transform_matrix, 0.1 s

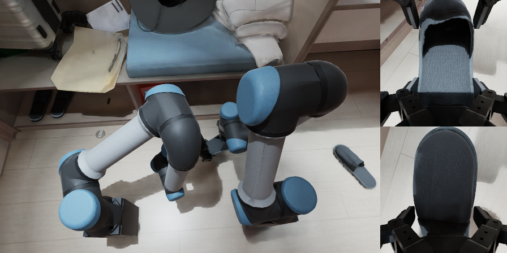R 338 -198 165, 3 -7 -100, -93 -37 0, 85. L 308 -117 123, 25 -66 -70, -93 -36 0, 75. Camera -108 -2 1175, 46 -2 -89, -6 -100 -1
right matrix: 0.373 -0.927 0.031 0.338 -0.924 -0.374 -0.073 -0.198 0.080 -0.001 -0.997 0.165; gripper: 0.085
left matrix: 0.255 -0.934 0.251 0.308 -0.656 -0.358 -0.664 -0.117 0.710 0.005 -0.704 0.123; gripper: 0.075

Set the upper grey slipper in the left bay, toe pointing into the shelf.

right matrix: 0.373 -0.927 0.032 0.339 -0.924 -0.374 -0.074 -0.198 0.081 -0.002 -0.997 0.170
left matrix: 0.256 -0.933 0.252 0.308 -0.654 -0.359 -0.665 -0.117 0.711 0.006 -0.703 0.123; gripper: 0.035
